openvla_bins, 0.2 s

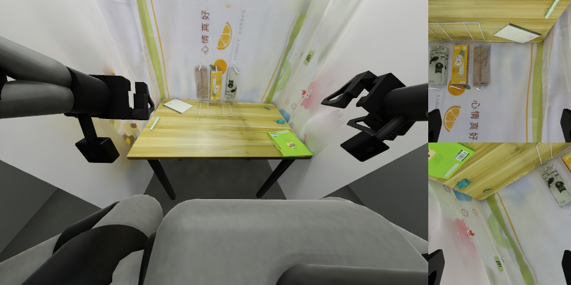R 314 -77 298, -4 -13 99, -83 -55 -11, 90. L -193 -86 279, -2 -14 99, -100 -3 -2, 89. Base. Camera 511, 5 -70 -72

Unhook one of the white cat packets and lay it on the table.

128 128 128 128 128 128 253 128 128 128 128 128 128 253 136 127 129
